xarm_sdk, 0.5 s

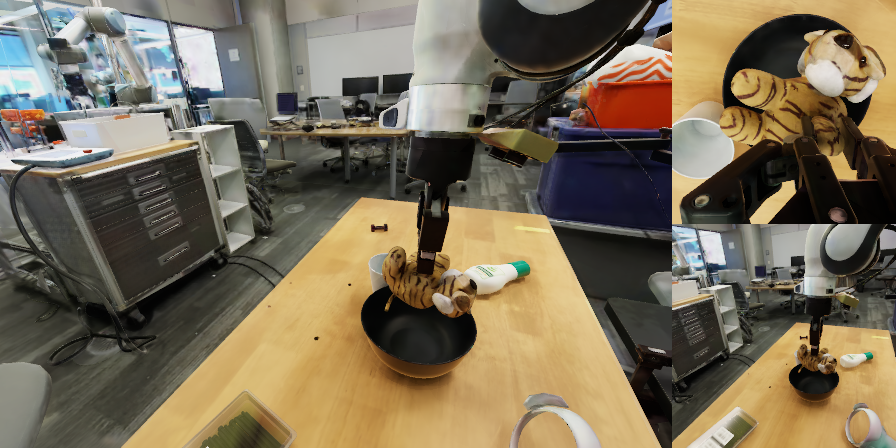R 525 -7 169, 2 14 -99, -19 97 13, 20. Camera 482 349 394, 40 -81 -43, -90 -42 -5
arm.set_servo_cartesian([525.2, -6.9, 169.3, 172.4, 2.4, -169.5])
arm.set_gripper_position(209)

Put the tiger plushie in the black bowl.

arm.set_servo_cartesian([546.0, 9.8, 157.6, 172.8, 3.6, -169.9])
arm.set_gripper_position(0)
